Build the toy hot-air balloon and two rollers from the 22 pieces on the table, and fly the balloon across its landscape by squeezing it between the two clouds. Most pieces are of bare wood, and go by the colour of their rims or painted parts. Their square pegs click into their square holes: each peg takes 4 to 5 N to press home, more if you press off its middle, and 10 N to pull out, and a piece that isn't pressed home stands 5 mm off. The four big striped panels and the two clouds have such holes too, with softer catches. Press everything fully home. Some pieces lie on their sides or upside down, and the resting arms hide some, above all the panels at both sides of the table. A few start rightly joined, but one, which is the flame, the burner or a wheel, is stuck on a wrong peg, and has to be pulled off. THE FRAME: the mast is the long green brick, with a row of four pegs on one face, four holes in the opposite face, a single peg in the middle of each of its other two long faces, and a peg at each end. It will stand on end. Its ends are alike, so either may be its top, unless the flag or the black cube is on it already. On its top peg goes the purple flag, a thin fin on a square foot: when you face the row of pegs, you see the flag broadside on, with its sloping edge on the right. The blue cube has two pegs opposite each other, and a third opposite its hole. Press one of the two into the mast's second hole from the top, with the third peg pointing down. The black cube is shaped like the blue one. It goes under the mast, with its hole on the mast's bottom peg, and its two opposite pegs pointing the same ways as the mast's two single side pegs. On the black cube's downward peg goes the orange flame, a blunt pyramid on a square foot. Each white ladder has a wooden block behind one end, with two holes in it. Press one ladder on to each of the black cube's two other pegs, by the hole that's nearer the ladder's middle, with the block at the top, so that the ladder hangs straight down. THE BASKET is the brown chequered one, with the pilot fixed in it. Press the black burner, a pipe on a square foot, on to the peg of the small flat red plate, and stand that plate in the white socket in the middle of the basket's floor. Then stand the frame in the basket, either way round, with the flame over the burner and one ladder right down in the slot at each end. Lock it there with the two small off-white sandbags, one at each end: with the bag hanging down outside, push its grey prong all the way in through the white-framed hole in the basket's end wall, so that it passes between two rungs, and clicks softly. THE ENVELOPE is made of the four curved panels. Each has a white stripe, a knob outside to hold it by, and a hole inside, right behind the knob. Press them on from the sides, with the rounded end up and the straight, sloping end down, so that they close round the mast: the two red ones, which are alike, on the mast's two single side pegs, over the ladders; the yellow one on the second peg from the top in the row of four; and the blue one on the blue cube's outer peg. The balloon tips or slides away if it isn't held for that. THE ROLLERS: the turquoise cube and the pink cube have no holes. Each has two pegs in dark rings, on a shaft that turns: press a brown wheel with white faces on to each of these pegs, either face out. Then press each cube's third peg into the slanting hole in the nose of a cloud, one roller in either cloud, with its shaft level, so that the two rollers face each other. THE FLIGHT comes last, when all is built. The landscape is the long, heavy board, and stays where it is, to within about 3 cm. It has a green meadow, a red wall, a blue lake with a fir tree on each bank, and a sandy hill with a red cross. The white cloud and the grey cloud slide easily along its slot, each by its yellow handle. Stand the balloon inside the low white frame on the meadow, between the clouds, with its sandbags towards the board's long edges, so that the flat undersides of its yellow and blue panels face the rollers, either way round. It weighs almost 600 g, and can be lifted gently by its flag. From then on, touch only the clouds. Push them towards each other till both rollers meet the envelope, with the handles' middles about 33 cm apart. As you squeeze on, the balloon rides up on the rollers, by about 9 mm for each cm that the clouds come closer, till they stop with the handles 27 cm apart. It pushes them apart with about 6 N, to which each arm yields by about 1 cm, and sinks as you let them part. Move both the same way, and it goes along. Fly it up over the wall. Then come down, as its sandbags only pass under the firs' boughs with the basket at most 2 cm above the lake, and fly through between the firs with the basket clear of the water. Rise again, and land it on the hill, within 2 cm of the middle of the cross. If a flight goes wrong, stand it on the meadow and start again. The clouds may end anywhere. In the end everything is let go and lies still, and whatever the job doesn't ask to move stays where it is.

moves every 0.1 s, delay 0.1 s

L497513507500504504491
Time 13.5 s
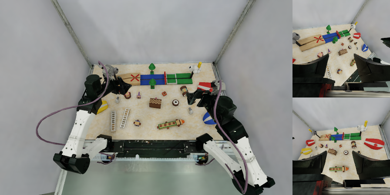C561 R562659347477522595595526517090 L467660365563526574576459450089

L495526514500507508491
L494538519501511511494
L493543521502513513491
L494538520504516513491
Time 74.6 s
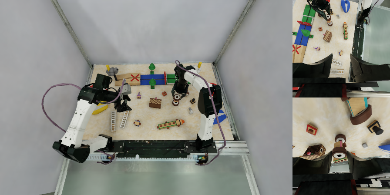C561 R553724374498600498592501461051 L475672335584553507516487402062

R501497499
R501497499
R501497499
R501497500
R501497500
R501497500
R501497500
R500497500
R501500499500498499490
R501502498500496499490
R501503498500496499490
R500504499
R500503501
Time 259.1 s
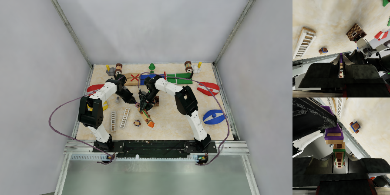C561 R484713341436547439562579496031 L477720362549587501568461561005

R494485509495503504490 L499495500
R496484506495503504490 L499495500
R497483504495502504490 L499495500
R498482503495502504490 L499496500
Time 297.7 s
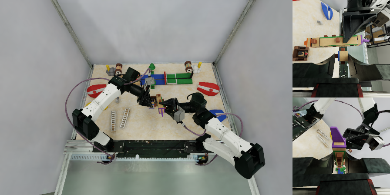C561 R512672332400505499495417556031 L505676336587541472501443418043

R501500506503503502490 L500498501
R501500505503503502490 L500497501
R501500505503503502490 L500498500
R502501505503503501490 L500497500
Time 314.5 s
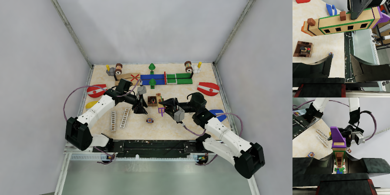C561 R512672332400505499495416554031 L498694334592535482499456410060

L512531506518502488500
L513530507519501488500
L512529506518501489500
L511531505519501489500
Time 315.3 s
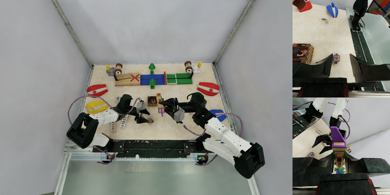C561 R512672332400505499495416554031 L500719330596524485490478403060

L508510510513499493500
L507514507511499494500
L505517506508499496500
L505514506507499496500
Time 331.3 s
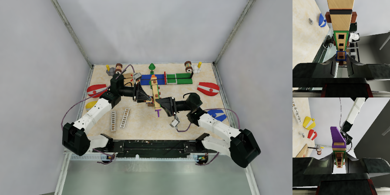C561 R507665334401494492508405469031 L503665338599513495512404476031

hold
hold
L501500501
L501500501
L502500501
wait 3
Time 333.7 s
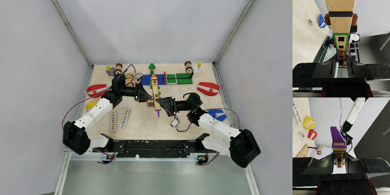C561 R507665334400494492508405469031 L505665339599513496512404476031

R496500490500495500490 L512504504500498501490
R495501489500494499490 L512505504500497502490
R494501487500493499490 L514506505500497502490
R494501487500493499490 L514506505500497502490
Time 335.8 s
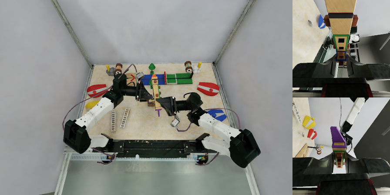C561 R507665335400494492508405469031 L506665339599513496511404476031

L498501497
L498501497
L498501497
L498501497
L498502497500500500532
L499502497500500500532
L499502497500500500530
L500503499
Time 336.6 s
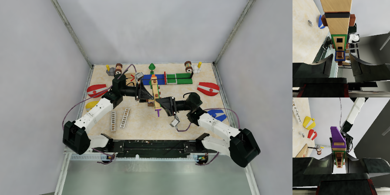C561 R507666335401494492508405469031 L506664339599512496511404475062

L500504500
L500504500
L500504500
L500504500
L500504500
L500504500
L500504500
L500502501
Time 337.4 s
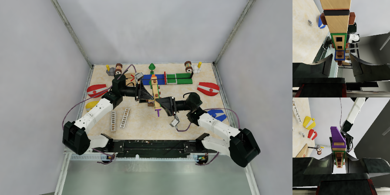C561 R507665335401494492508405469031 L506665338599513496511404476062

hold
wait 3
L489499501
L477498502
L465497501500499502500
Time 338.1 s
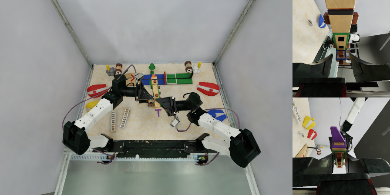C561 R507665335401494492508405469031 L504664339599513497512404476062

L459497498500498504500
L461506496499496509500
L463513496498493513500
L468522498498490517500
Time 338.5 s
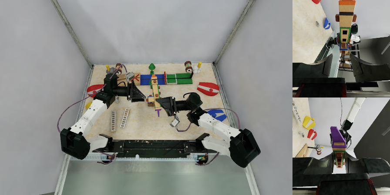C561 R507665335401494492508405469031 L492666342598519506520405477062

L472531500497489520500
L474537502497488522500
L474538505498488524500
L473538506499489525500
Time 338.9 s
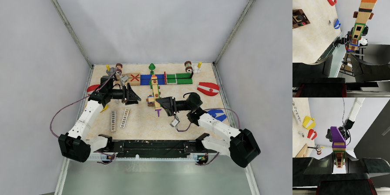C561 R507665335401494492508405469031 L485676343591537516540409484062

L473536506500491526500
L474534507500493527495
L474533507500494527495
L473534508498495528500
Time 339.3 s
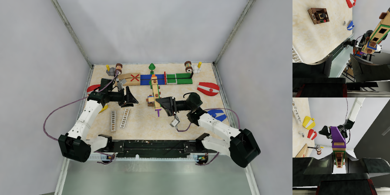C561 R507665335401494492508405469031 L478686344578558524561422488058

L473537507497497528500
L473536507496499529500
L474535506496500529500
L475533505495502528500
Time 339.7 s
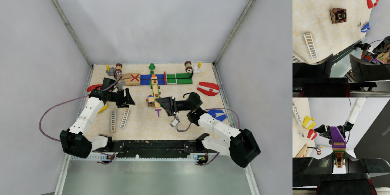C561 R507665335401494492508405469031 L471698347560577524580440494058

L474531505495503528500
L473530505494504528500
L473530505494506528500
L474529504493507527500
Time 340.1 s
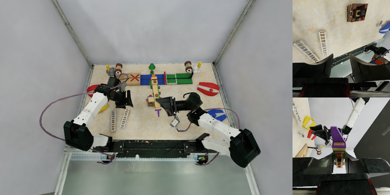C561 R507665335401494492508405469031 L465708349539590519592462494058

L474529504492508527500
L474528503491509527500
L475527503491510526500
L480526501491510523500
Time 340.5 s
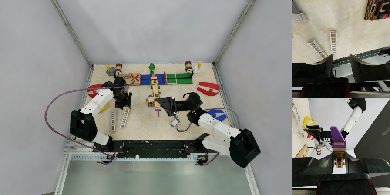C561 R507665335401494492508405469031 L459718350517598510598484489058

L484524499492509520500
L488519498493507516500
L491515499495505511500
L492512500497503507500
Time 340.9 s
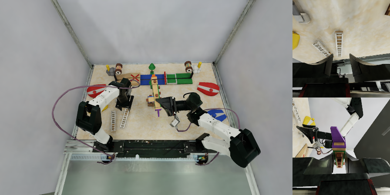C561 R507665335401494492508405469031 L456726350503600503599498483058

L494510500498503504500
L495511498498502503500
L495513495496502503500
L495515493495502504500
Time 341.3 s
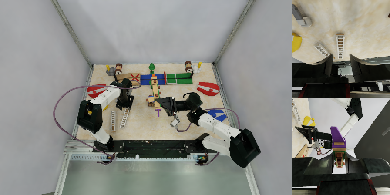C561 R507665335401494492508405469031 L456727352502600506598499483058

L495515494495502504500
L495513494495502504500
L495510493495502503500
L495507493496502503500
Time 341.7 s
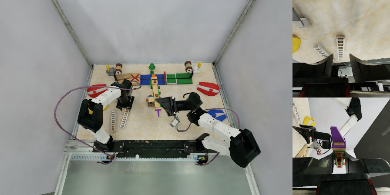C561 R507665335401494492508405469031 L456730352502600505598499483058

L495506492495502503500
L494505491495502503500
L494505492495502503500
L495505492495502503500
L495505492495501503500
L495505491495501503500
L494505491495501503500
L495505491495501503500
L495504491495501503500
L495504492495501503500
L495504492495501503500
L495513492495501503500
L495520493495502503500
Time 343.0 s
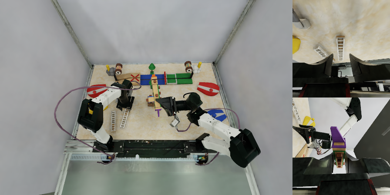C561 R507665335401494492508405469031 L456730352502600506598499482058

L495525493495502503500
L495521493495502503500
L496518495496502503500
L497515496497502502500
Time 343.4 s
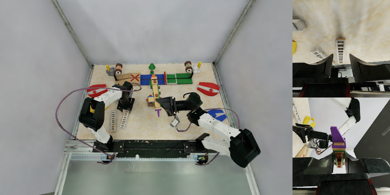C561 R507665335401494492508405469031 L456736352501600505598499482058

L496516495496502503500
L495517493496502503500
L495514493495501503500
L495513493496501503500
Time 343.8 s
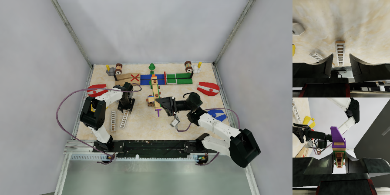C561 R507665335401494492508405469031 L456739352502600505598499482058

L496513493496502503500
L495513493496502503500
L495511492495502503500
L495509492495502503500
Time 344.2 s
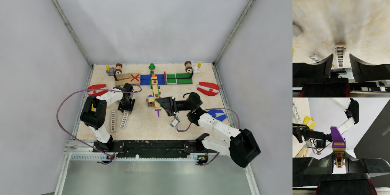C561 R507665335401494492508405469031 L456741353502600506598499482058

L495507492495502503500
L495506491495501503500
L494506491495501503500
L494506490495501503500
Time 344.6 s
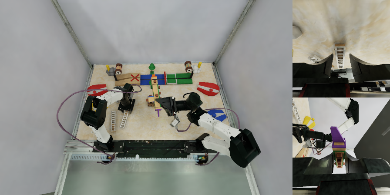C561 R507665335401494492508405469031 L456741353502600507598499482058

L494506490495501503500
L494506490494502503500
L495505491495502503500
L495505491495502503500
L495505491495502503500
L495505491495501503500
L495505491495501503500
L495504491495501503500
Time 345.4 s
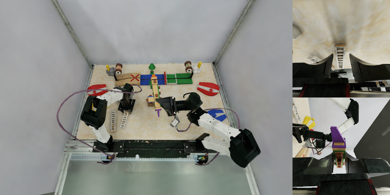C561 R507665335401494492508405469031 L456742353502600506598499482058

L495503492495501503500
L495503492495501503500
L495503492495501503500
L495502492496501503500
L495502492496501503500
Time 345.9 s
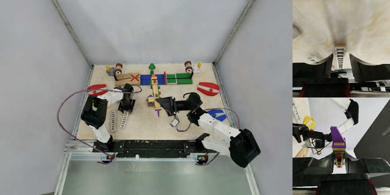C561 R507665335401494492508405469031 L456742352501600505598500482058

L496502493496501502500
L496501494497501502500
L497501494497501502500
L497501494497501502500
L497501494497501502500
L497501494497501502500
L497501494497501502500
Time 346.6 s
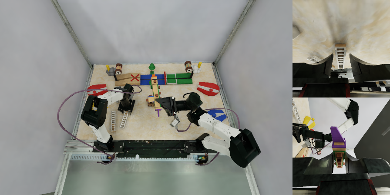C561 R507665335401494492508405469031 L455742352501600504598500481058

L497501495497501502500
L498501496
hold
hold
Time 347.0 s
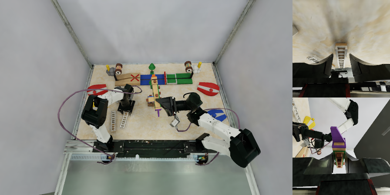C561 R507665335401494492508405469031 L455743350499600502598501481058

hold
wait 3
L501499501500500500460
L501499501500500500460
L500499501500500499460
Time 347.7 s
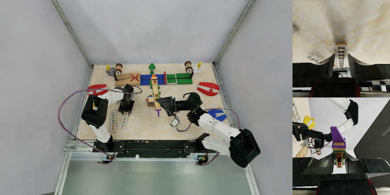C561 R507665335401494492508405469031 L455743350499600501598502480031

L500499502501500499470
L500499502501499499470
L501499502501499499470
L501499502
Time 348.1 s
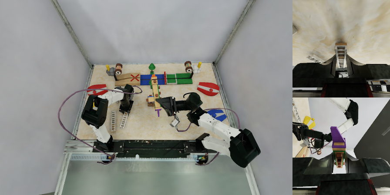C561 R507665335401494492508405469031 L455743350499600501598502480031

L501499502
L501499502
L501499502
L501499502
L501499502
L501499502
L501499501
L502499501
L502499501
L501499502
L501499502
L501499502
R501505495492501499490 L502487502
R502510490484501498490 L502475503
R503514488478502497490 L505462511504499498490
R503516487475502496490 L509452519509498495490
R502515492477503496490 L509456519510498494490
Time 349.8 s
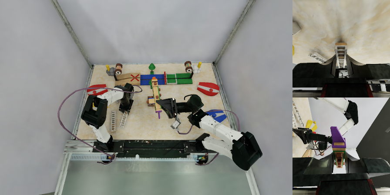C561 R508666331400494492508402481031 L456737353499600503598501480031

R502517495477504496490 L510458520511497493490
R501519496477504496490 L512460522512496492490
R502520495477504496490 L513460525513496491490
R503519495477504496490 L515456529516495489490
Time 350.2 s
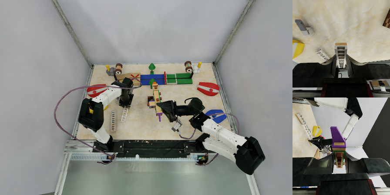C561 R508669328400495495505400499031 L459727359505599514598498481031

R504519495476504496490 L515453531517495488490
R504518496478503496490 L514454531517495488490
R505519499477503497490 L514452532518495487490
R507520502477503497490 L514451532519496487490
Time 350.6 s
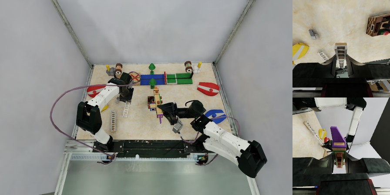C561 R509672327400496498503402517031 L462717366512596527598492484031

R508519504477503497490 L514450532519496486490
R509514507478503497490 L514445532521496486490
R510510510478503498490 L514442532521496486490
R509509509478502498490 L513442531521497486490
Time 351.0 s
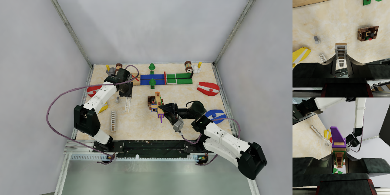C561 R512676329400498502503407536031 L465706372520590539598485485031

R507506508478501499490 L512439530522497486490
R506504508478500499490 L511437529522497485490
R505502509479500499490 L511436527522498485490
R505499510480500500490 L511432525523498485490
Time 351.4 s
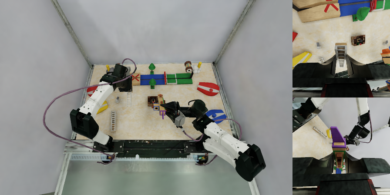C561 R515678332400499506504415553031 L468694378527581552596478484031

R504497510480500500490 L510430523523498485490
R504495510481500501490 L509428521523499486490
R504495510481500501490 L508426520524499485490
R504495509482500502490 L507425518524499486490
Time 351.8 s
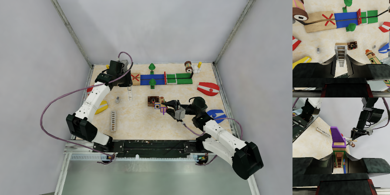C561 R516681337400502508504428569031 L470680382534570563594471482031

R503496509482500502490 L506425515524499486490
R501494506487499502490 L505437512520500488490
R501493507488499502490 L504436510520500488490
R501491508489500503490 L503434508520500488490
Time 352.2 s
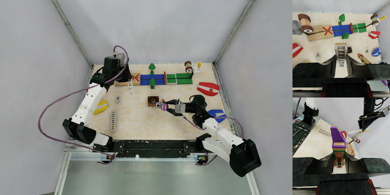C561 R517684339401504510506442581031 L471668384538558572592467478031

R502493510487500503490 L503427507522500487490
R501492508490500503490 L503435506520500489490
R501493507490500503490 L502432503521501488490
R500492507489500503490 L502430501521501488490
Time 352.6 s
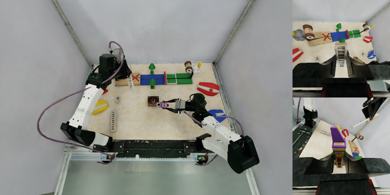C561 R518686342401504511508453588031 L471657385542548577589463475031

R501494509487500503490 L502425499523501487490
R501493508490500503490 L501434500520501489490
R501494508490500503490 L500431496521501489490
R500494508489500503490 L500429493521501489490
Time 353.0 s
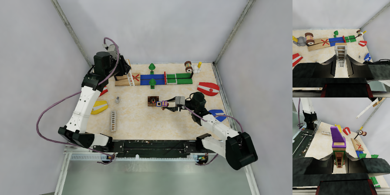C561 R519688344401505513510466593031 L471646385545536582587460470031

R500497509487501503490 L499424491522501488490
R500495507490500503490 L499434492520501490490
R500495507490501503490 L499432489521502490490
R501495508489501503490 L499432487521502489490
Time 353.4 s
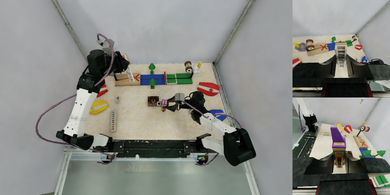C561 R520690346401505514513478597031 L471634383547524585584458466031

R501498510486501503490 L498427484522503489490
R501500511484502504490 L497422480523503488490
R501500511484502504490 L496419476524503488490
R500498510485501504490 L496420473524503488490
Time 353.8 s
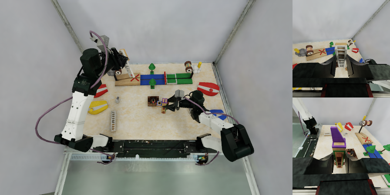C561 R520694348401506516516495599031 L471621380550511586581457459031

R501499510485502504490 L496423471523503488490
R500499510485502504490 L497426469523504488490
R500499511484502505490 L498428468522504489490
R500496509489501504490 L499442474518504491490
